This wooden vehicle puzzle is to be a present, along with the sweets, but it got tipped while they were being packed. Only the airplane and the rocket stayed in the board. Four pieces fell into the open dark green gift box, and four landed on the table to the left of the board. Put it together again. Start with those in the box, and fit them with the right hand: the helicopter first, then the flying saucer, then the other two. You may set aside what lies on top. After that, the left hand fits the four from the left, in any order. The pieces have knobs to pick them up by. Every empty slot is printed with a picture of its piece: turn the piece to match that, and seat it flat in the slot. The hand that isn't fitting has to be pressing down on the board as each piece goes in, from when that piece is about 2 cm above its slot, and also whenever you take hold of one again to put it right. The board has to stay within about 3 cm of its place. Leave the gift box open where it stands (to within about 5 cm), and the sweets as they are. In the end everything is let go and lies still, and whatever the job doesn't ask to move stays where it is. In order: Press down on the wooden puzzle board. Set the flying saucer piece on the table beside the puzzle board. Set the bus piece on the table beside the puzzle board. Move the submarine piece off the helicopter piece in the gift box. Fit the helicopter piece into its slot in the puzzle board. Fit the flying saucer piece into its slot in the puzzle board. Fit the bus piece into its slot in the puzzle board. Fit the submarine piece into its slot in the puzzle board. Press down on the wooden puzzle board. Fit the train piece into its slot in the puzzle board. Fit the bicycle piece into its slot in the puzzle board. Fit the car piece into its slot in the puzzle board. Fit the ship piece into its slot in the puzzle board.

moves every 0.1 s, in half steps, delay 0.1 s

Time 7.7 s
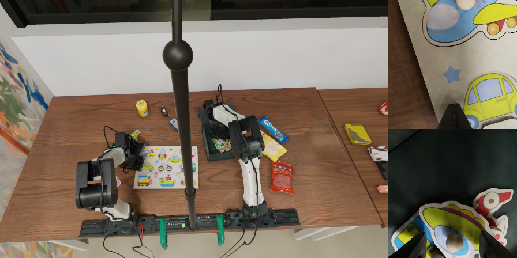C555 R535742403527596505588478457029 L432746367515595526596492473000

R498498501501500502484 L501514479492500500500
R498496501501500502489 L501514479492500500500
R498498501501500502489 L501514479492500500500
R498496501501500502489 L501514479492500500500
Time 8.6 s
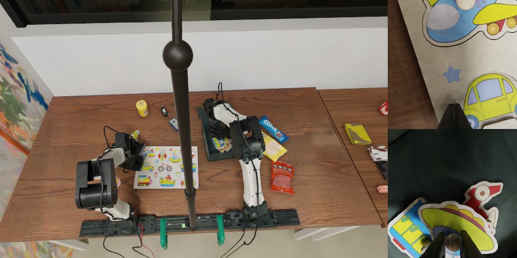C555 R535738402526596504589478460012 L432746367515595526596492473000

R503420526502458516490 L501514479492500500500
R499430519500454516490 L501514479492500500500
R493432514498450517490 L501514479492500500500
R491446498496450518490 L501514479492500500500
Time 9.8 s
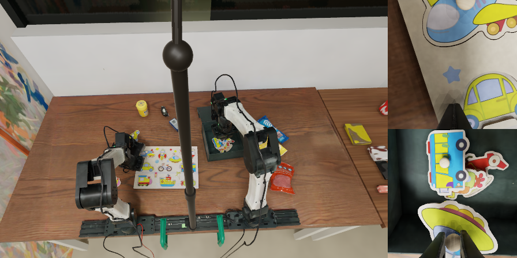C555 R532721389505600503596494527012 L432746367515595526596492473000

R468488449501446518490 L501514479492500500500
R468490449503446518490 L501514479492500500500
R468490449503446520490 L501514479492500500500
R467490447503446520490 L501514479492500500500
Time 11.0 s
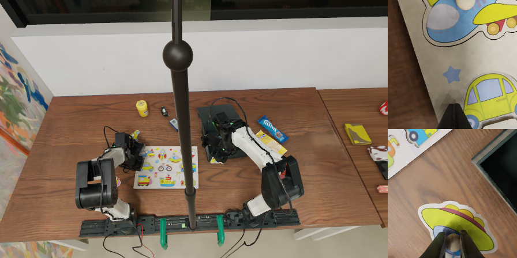C555 R524720362482598503553507585012 L432746367515595526596492473000

R487538489510450520490 L501514479492500500500
R492552494507450519490 L501514479492500500500
R493564496505450517490 L501514479492500500500
R493568496505450517490 L501514479492500500500
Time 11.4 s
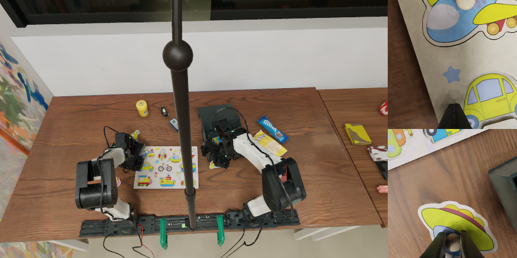C555 R523727360474596503531505595012 L432746367515595526596492473000

R492570494505448517490 L501514479492500500500
R495544495502462516490 L501514479492500500500
R493538496504466515490 L501514479492500500500
R492536500507468517490 L501514479492500500500
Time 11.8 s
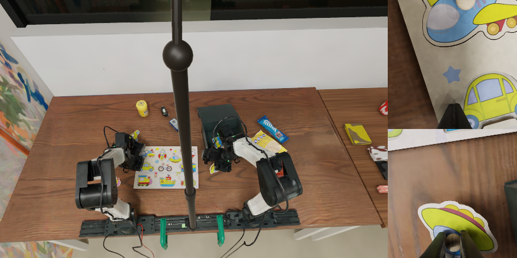C555 R523736360468595501510503599012 L432746367515595526596492473000

R493542496504470515490 L501514479492500500500
R494530493499476513490 L501514479492500500500
R493524496498484509490 L501514479492500500500
R494522500500488508490 L501514479492500500500
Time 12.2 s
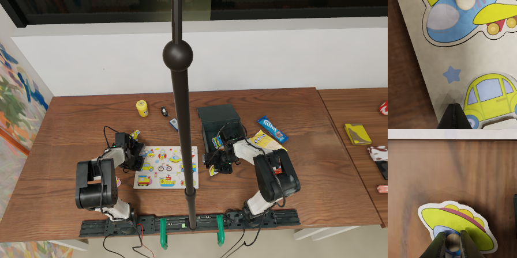C555 R523741360464593500497499600012 L432746367515595526596492473000

R496526499498492507490 L501514479492500500500
R495526497496494507490 L501514479492500500500
R493522496496494507490 L501514479492500500500
R488520495496494507490 L501514479492500500500
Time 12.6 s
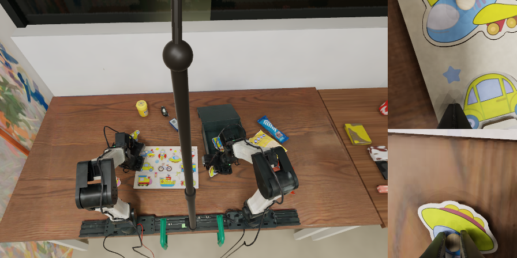C555 R522744360464593500493498600012 L432746367515595526596492473000

R488516493495494505490 L501514479492500500500
R490512494495496505490 L501514479492500500500
R491510496495496505490 L501514479492500500500
R491510496495496505490 L501514479492500500500
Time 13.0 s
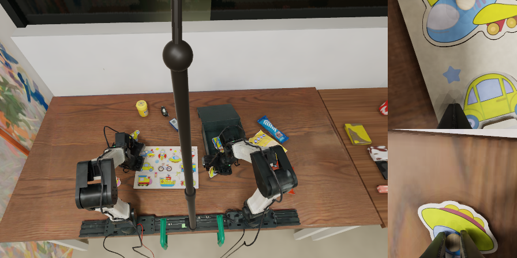C555 R522745360464593499492498600012 L432746367515595526596492473000

R491508496498496507490 L501514479492500500500
R491506496498496507490 L501514479492500500500
R493504496497496505490 L501514479492500500500
R495504497 L501514479492500500500
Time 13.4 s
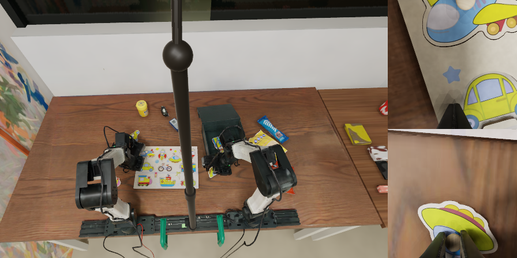C555 R522746359462593498491498600012 L432746367515595526596492473000

R498504499 L501514479492500500500
L501514479492500500500
L501514479492500500500
L501514479492500500500
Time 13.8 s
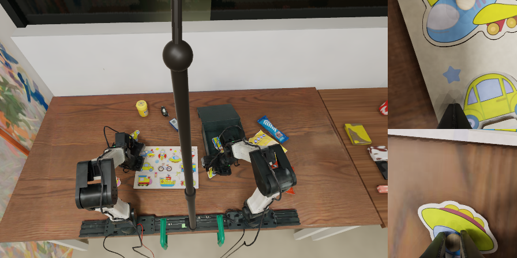C555 R521746359461592498490498599012 L432746367515595526596492473000

L501514479492500500500
L501514479492500500500
L501514479492500500500
L501514479492500500500
L501514479492500500500
L501514479492500500500
R498492509502502501514 L501514479492500500500
R494482518507502502509 L501514479492500500500
R495452520506506498506 L501514479492500500500
R495424520503510497500 L501514479492500500500
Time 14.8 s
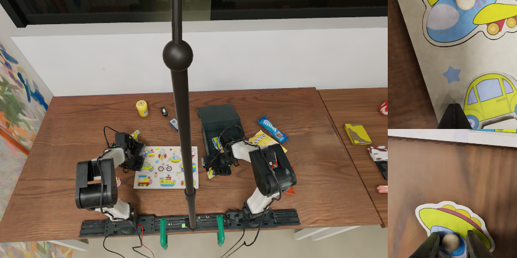C555 R521746359461592497490499599021 L432746367515595526596492473000

R495382526504518493520 L501514479492500500500
R495352536508524492520 L501514479492500500500
R501364568505528486510 L501514479492500500500
R511390594501532481500 L501514479492500500500
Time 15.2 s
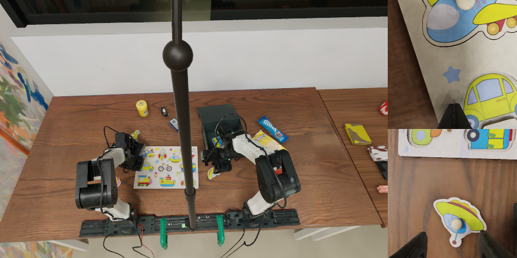C555 R521731358464593492495507600040 L432746367515595526596492473000

R516430607501530481500 L501514479492500500500
R524458607499528482500 L501514479492500500500
R531466601501526481500 L501514479492500500500
R531466601502524483500 L501514479492500500500
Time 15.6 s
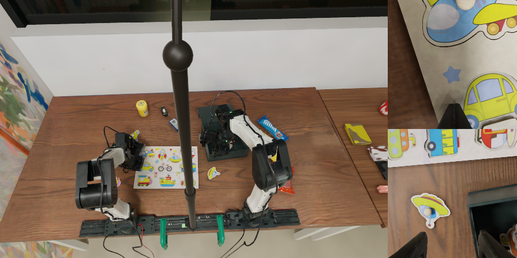C555 R520721372470595491507511599040 L432746367515595526596492473000

R529464602504524484500 L501514479492500500500
R529464602504524484500 L501514479492500500500
R532472597504524482500 L501514479492500500500
R532480589504524482500 L501514479492500500500
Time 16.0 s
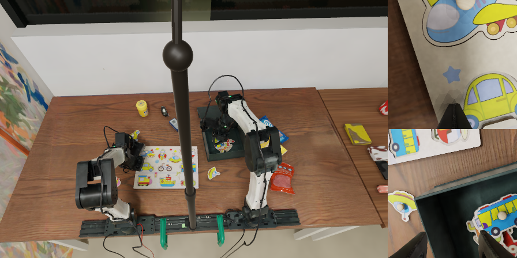C555 R522718387475596491517514598040 L432746367515595526596492473000

R531486577504522484500 L501514479492500500500
R530486565504520484500 L501514479492500500500
R527484547505516488500 L501514479492500500500
R524492529506512490500 L501514479492500500500
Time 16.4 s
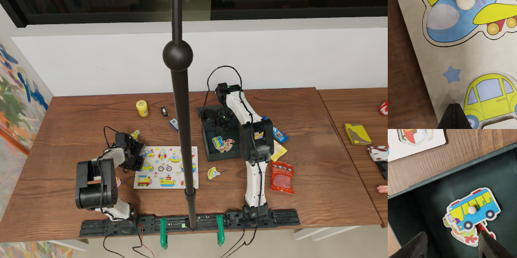C555 R524718397479597490525515596040 L432746367515595526596492473000

R523500517504510491500 L501514479492500500500
R522504511504508491500 L501514479492500500500
R522508506502508491500 L501514479492500500500
R522512505502506491500 L501514479492500500500
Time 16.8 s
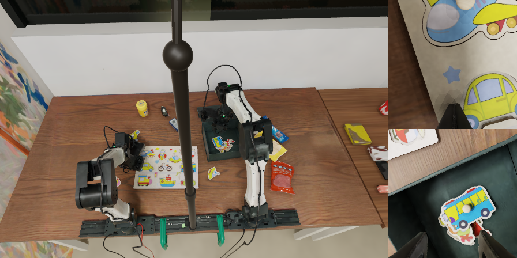C555 R525719399480597491527514595040 L432746367515595526596492473000

R523516500500506492500 L501514479492500500500
R523516500500506492500 L501514479492500500500
R523512500500506492500 L501514479492500500500
R521506503500506492500 L501514479492500500500
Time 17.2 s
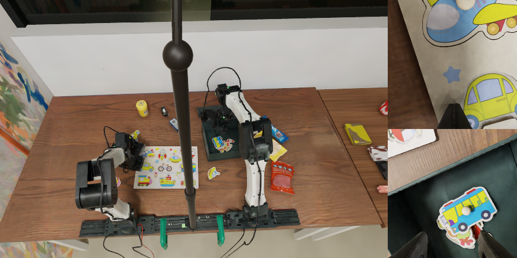C555 R525722398480598490527515595040 L432746367515595526596492473000

R522502505500508494500 L501514479492500500500
R522500505500508494500 L501514479492500500500
R520500505502506493500 L501514479492500500500
R519500503502506493500 L501514479492500500500
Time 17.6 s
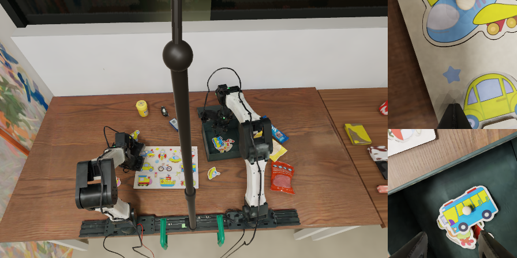C555 R525722398480598490527515595040 L432746367515595526596492473000

R515500502500506494500 L501514479492500500500
R511496501501504496500 L501514479492500500500
R507494502 L501514479492500500500
R502494501 L501514479492500500500
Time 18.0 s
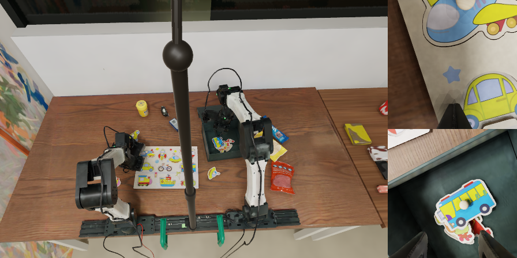C555 R527723399482598491530514594040 L432746367515595526596492473000

R501494502 L501514479492500500500
R500494500 L501514479492500500500
R500494500 L501514479492500500500
R500494500 L501514479492500500500
R498494501 L501514479492500500500
R498494501 L501514479492500500500
R499494502 L501514479492500500500
R499496502 L501514479492500500500
R499496502 L501514479492500500500
R501520502 L501514479492500500500
R502546501502504499500 L501514479492500500500
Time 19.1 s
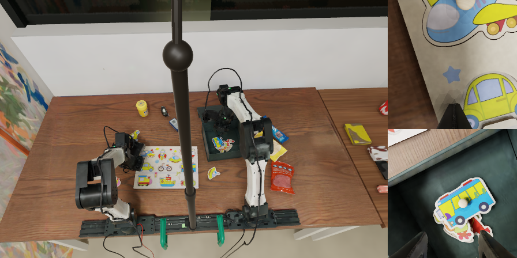C555 R528723399483598491530514594040 L432746367515595526596492473000

R505566497 L501514479492500500500
R507568488496506499500 L501514479492500500500
R508560490494504500500 L501514479492500500500
R506554490494504500500 L501514479492500500500
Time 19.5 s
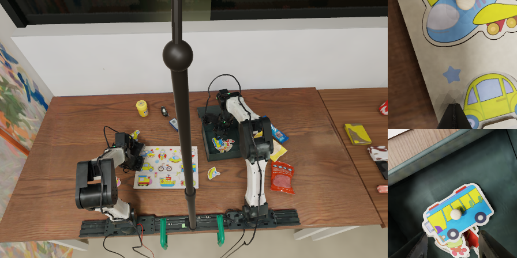C555 R528731400482598494532512594040 L432746367515595526596492473000

R504550493494504500500 L501514479492500500500
R503550489491502498500 L501514479492500500500
R503546487491502498500 L501514479492500500500
R503546487491502498500 L501514479492500500500
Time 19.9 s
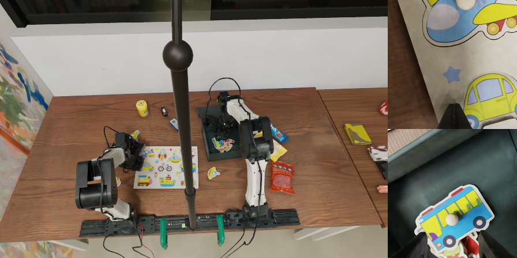C555 R528734400482598495533511594040 L432746367515595526596492473000

R503546487491502498500 L501514479492500500500
R503548487491500498500 L501514479492500500500
R503544487491500498500 L501514479492500500500
R503544487491500498500 L501514479492500500500
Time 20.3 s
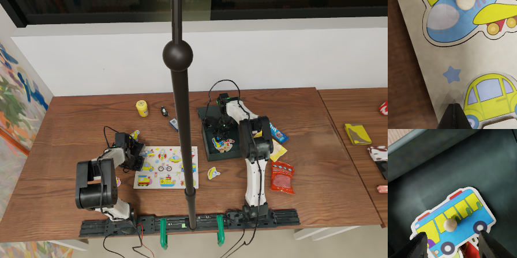C555 R528737400482598495533511594040 L432746367515595526596492473000

R503542487491500498500 L501514479492500500500
R503538487491500498500 L501514479492500500500
R502536485491500498500 L501514479492500500500
R503532487491500498500 L501514479492500500500
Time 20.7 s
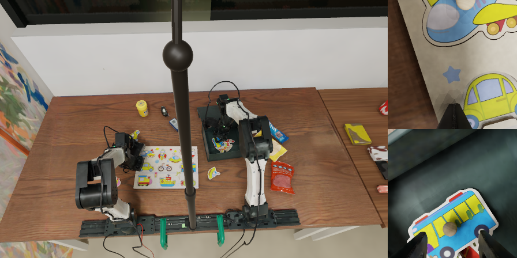C555 R528738400482598495533511594040 L432746367515595526596492473000

R503530487491500498500 L501514479492500500500
R503530487493500498500 L501514479492500500500
R503530487493500498500 L501514479492500500500
R503526489493500498500 L501514479492500500500
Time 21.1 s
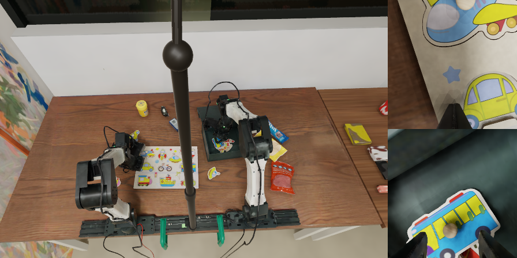C555 R528740400482598494533512594040 L432746367515595526596492473000

R500516494 L501514479492500500500
R499506498 L501514479492500500500
L501514479492500500500
L501514479492500500500
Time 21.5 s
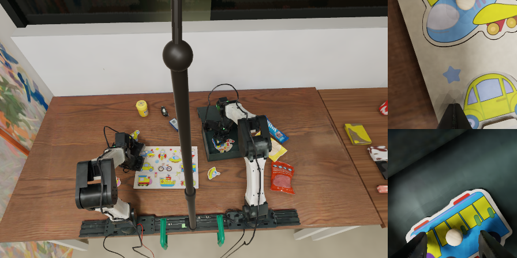C555 R529742399483598491534514593040 L432746367515595526596492473000

L501514479492500500500
L501514479492500500500
R500498500501500502460 L501514479492500500500
R500498500501500502460 L501514479492500500500
R498498501501500502484 L501514479492500500500
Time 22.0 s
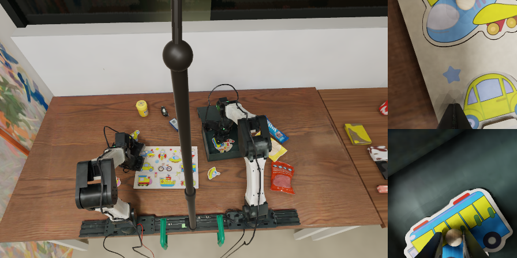C555 R529743399483598491534514593014 L432746367515595526596492473000

R498498501500500500489 L501514479492500500500
R498498501500500500489 L501514479492500500500
R500498500500500500489 L501514479492500500500
R499470511505500503490 L501514479492500500500
R495442520511500503490 L501514479492500500500
R486406518515512500490 L501514479492500500500
R478372518520524499490 L501514479492500500500
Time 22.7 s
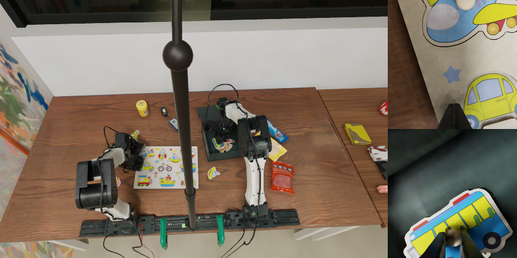C555 R529742398484598490534515593012 L432746367515595526596492473000

R483366498522538496490 L501514479492500500500
R488376476522544496490 L501514479492500500500
R494412448517546495490 L501514479492500500500
R500450421511544495490 L501514479492500500500
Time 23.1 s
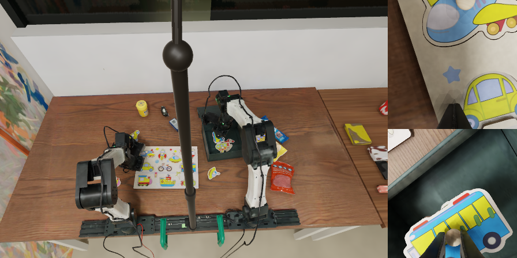C555 R527725396484599501550507587012 L432746367515595526596492473000

R500472423507540496490 L501514479492500500500
R499474426510538497490 L501514479492500500500
R501474425512538499490 L501514479492500500500
R501474419514538498490 L501514479492500500500
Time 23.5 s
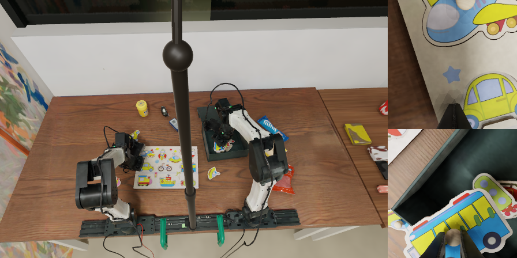C555 R527722382486599505565505576012 L432746367515595526596492473000

R500474421514538498490 L501514479492500500500
R502476421512538499490 L501514479492500500500
R502478423513538501490 L501514479492500500500
R504480422515540500490 L501514479492500500500
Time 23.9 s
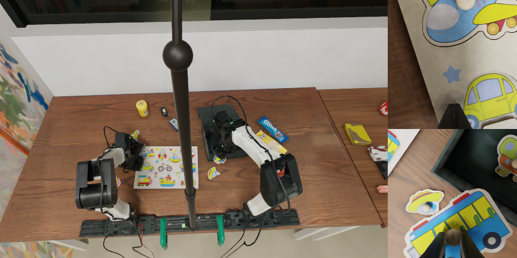C555 R527720367489599511577502564012 L432746367515595526596492473000

R504482422513540501490 L501514479492500500500
R506484422513540501490 L501514479492500500500
R509488448508532500490 L501514479492500500500
R502504452511536501490 L501514479492500500500
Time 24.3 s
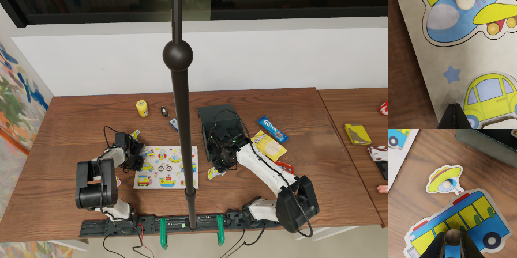C555 R527719353490598518586499551012 L432746367515595526596492473000

R494522448513542503490 L501514479492500500500
R493522452513538503490 L501514479492500500500
R492532469514540505490 L501514479492500500500
R485546483513542503490 L501514479492500500500
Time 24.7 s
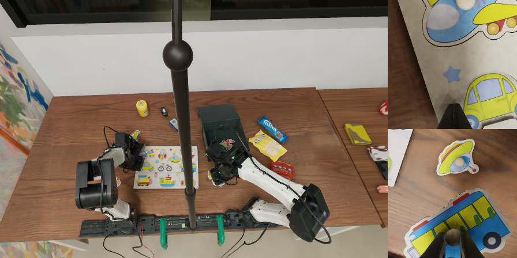C555 R525723343492597522592499539012 L432746367515595526596492473000

R484564477510542499490 L501514479492500500500
R493546487508534498490 L501514479492500500500
R495544489510534499490 L501514479492500500500
R488538493515532502490 L501514479492500500500
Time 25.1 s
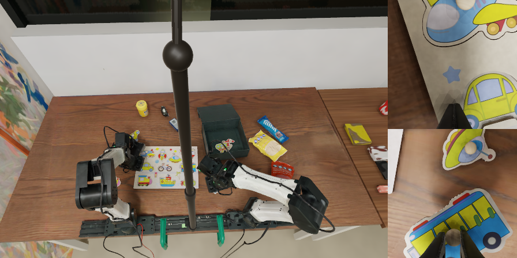C555 R522733339495597525597498525012 L432746367515595526596492473000

R489542489513530501490 L501514479492500500500
R494536493513528501490 L501514479492500500500
R495528497513524501490 L501514479492500500500
R499514502511518501490 L501514479492500500500
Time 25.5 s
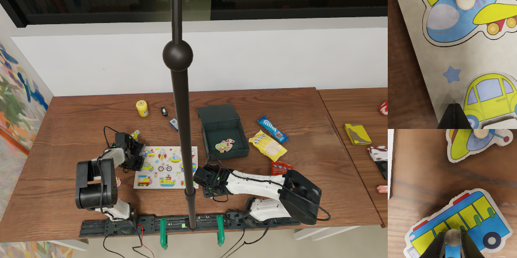C555 R519740336497596529599499514012 L432746367515595526596492473000

R499512504509512502490 L501514479492500500500
R497510505509508502490 L501514479492500500500
R499512502508504500490 L501514479492500500500
R501512502508502498490 L501514479492500500500
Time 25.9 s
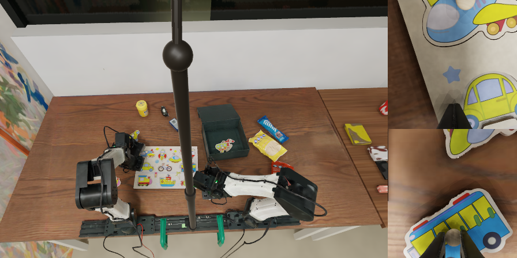C555 R518743335498595531600500508012 L432746367515595526596492473000

R501508504508502498490 L501514479492500500500
R504506507506504498490 L501514479492500500500
R505506511506506498490 L501514479492500500500
R506504513506504498490 L501514479492500500500
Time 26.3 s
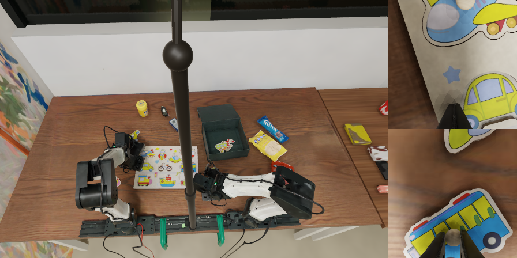C555 R518745335498595531600500507012 L432746367515595526596492473000

R507504511506502498490 L501514479492500500500
R508502506 L501514479492500500500
R507502504 L501514479492500500500
R507502504 L501514479492500500500
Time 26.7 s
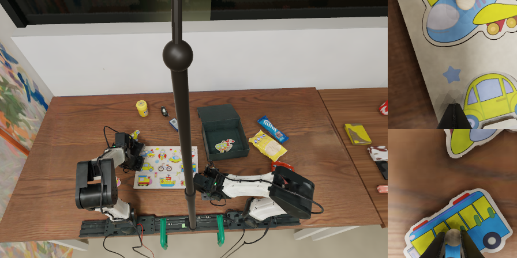C555 R518745336497594533600501506012 L432746367515595526596492473000

R507502504 L501514479492500500500
R507502504 L501514479492500500500
R507502502 L501514479492500500500
R506502500 L501514479492500500500
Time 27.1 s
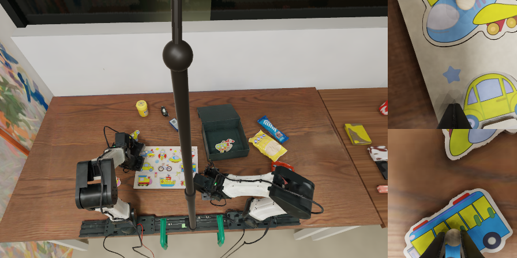C555 R518746336498594534600501506012 L432746367515595526596492473000

R504502501 L501514479492500500500
L501514479492500500500
L501514479492500500500
L501514479492500500500
L501514479492500500500
R492492502501500502514 L501514479492500500500
R483482507503500505509 L501514479492500500500
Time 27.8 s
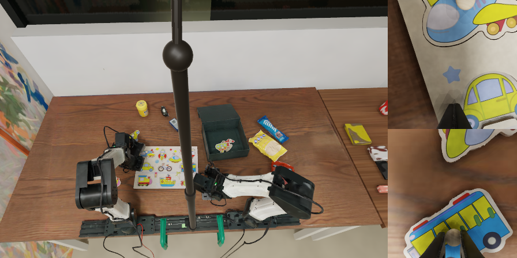C555 R519746337498594534600500505013 L432746367515595526596492473000

R484456508502500506506 L501514479492500500500
R483428513498502507500 L501514479492500500500
R478406543496502507520 L501514479492500500500
R471398572492500510520 L501514479492500500500
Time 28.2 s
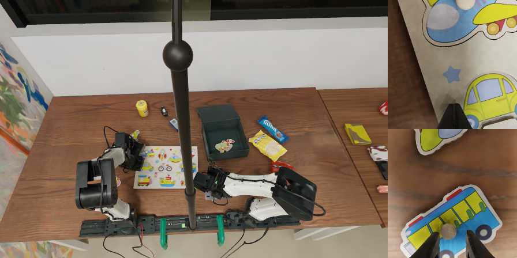C555 R523742336505595531600494503025 L432746367515595526596492473000

R481418584492496508510 L501514479492500500500
R486438587491490506500 L501514479492500500500
R487452576493488506500 L501514479492500500500
R488454578493486506500 L501514479492500500500
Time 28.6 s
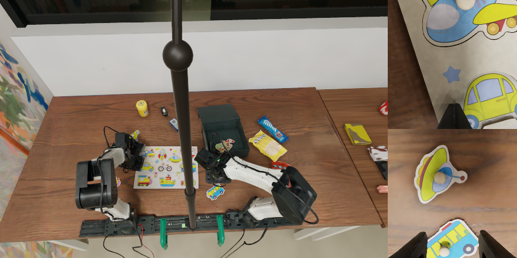C555 R525733349507597525600493497040 L432746367515595526596492473000

R489450584493488506500 L501514479492500500500
R489452584495488505500 L501514479492500500500
R490452586497488505500 L501514479492500500500
R493452589497490505500 L501514479492500500500
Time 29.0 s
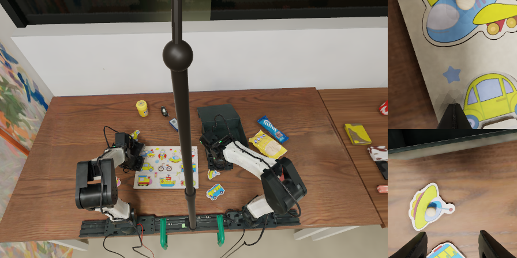C555 R528729360509598518600491497040 L432746367515595526596492473000

R494452586498492507500 L501514479492500500500
R495452588498492507500 L501514479492500500500
R495452590497492505500 L501514479492500500500
R495454588499492504500 L501514479492500500500
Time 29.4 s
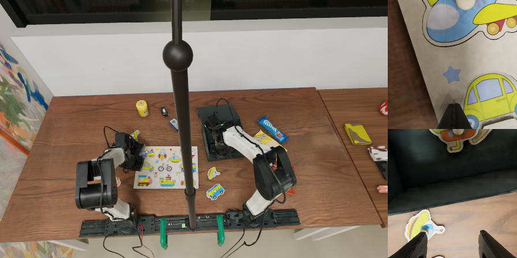C555 R531725372511599512599489497040 L432746367515595526596492473000

R497460592499494504500 L501514479492500500500
R500464595497494505500 L501514479492500500500
R499468589499496504500 L501514479492500500500
R494502564497496503500 L501514479492500500500
